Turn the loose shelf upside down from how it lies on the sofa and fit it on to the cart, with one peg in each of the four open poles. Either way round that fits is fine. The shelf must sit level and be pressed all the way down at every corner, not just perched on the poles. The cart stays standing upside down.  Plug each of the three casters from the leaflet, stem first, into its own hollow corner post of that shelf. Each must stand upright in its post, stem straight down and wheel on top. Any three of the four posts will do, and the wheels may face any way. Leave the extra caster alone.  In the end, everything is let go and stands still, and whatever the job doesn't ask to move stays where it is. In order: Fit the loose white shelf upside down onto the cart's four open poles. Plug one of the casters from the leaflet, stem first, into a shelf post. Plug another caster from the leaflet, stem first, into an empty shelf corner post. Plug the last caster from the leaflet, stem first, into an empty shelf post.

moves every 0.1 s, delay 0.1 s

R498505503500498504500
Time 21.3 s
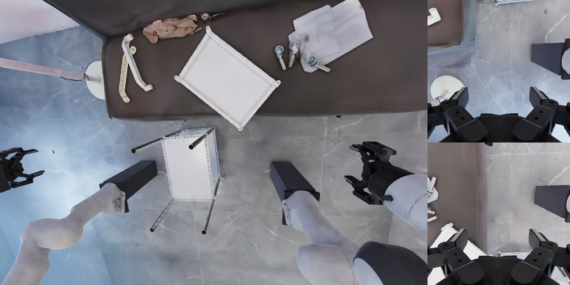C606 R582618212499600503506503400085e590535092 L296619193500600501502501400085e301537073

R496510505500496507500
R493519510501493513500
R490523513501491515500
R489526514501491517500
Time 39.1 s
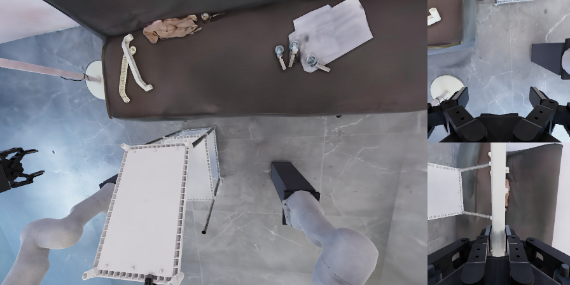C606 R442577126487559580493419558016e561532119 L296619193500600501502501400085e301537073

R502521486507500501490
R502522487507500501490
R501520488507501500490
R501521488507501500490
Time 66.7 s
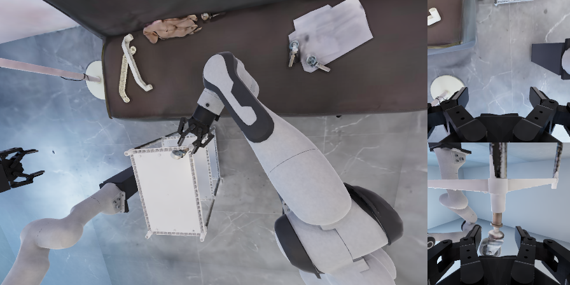C606 R455629214451492413587499451048e550575191 L296619193500600501502501400085e301537073

R514496525
R511485521500500500488
R510476518500500500488
R507463513500500500492
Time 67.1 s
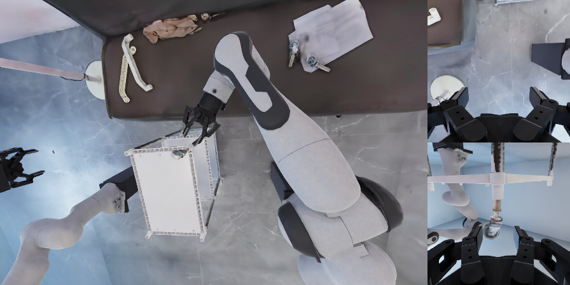C606 R461623223451492413587500451035e553578194 L296619193500600501502501400085e301537073

R505459510
R501475503
R499493500
R499504499
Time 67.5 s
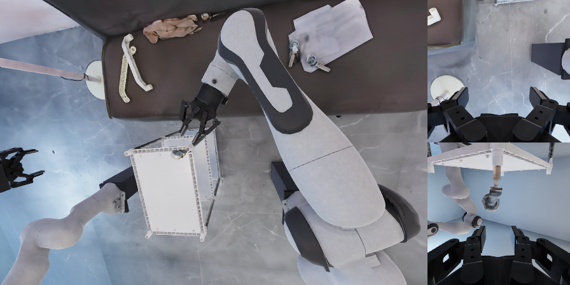C606 R462612226451492413587499451036e555575193 L296619193500600501502501400085e301537073

R499502500
R499498500
R499498500
hold
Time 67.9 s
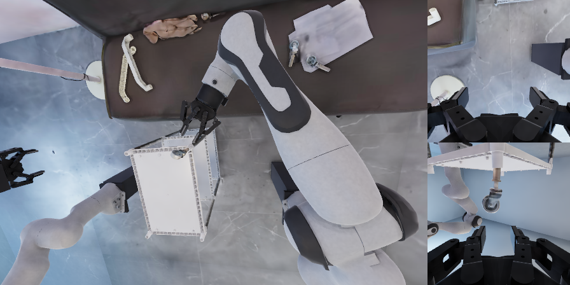C606 R462613226451492413587500451036e555575193 L296619193500600501502501400085e301537073

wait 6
R501504502501501498500e501500500
R504515508501502493500e503499501
R511531516502505485500e507499503
R520546525503508479500e511500504
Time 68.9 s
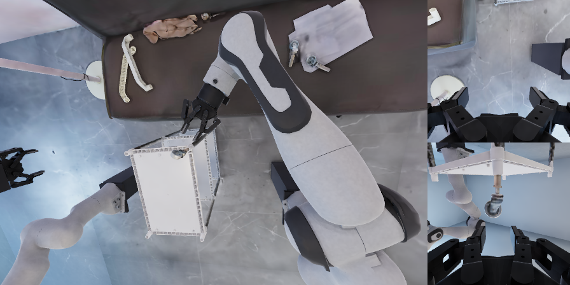C606 R463619229447499415585490448036e556575194 L296619193500600501502501400085e301537073

R529559532505510474500e514499505
R539567537505511470500e515499505
R550573542506513466500e517499505
R564576546507515464500e520498505
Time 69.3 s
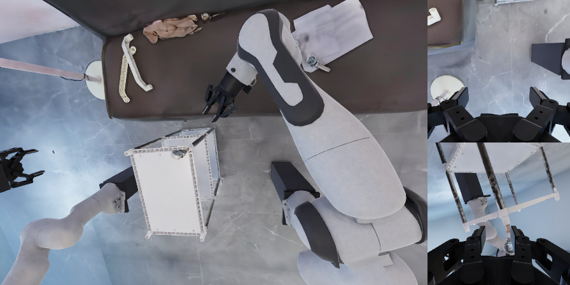C606 R479647246440531427562461432036e562575196 L296619193500600501502501400085e301537073

R576575549509517464500e522497505
R586570550510518464500e523496504
R594564550511518465500e522497504
R598555548512517466500e522498503
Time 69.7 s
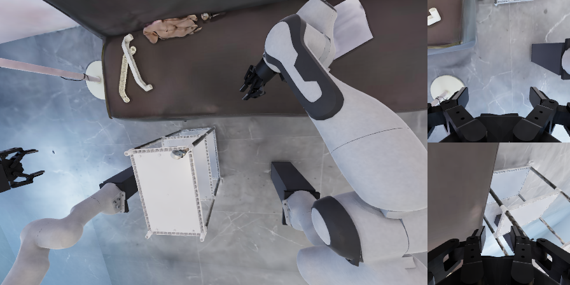C606 R515678268451572450516451414036e571574198 L296619193500600501502501400085e301537073

R600545546513516469500e522498503
R596534543514514472500e522498502
R590524538515513476500e521497501
R580517533514511479500e519497500
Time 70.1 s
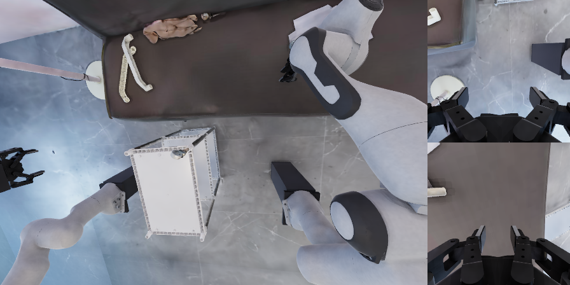C606 R556693288478595477478472407036e580573199 L296619193500600501502501400085e301537073

R568511527513509483500e516497499
R556506524512507486500e514499500
R544503519510506489500e511499499
R531501512507504492500e509499499
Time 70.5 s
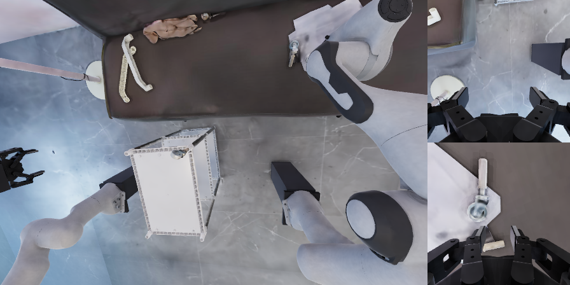C606 R581697299497600496463495407036e586573199 L296619193500600501502501400085e301537073

R516500506504502496500e505499500
R505500502e502499500
hold
hold
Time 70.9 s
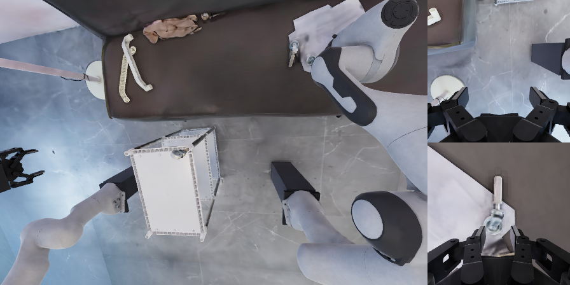C606 R585697300500600500461500408036e588573199 L296619193500600501502501400085e301537073

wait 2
R505511499
R510522497
R513531496500501500500
R512530497
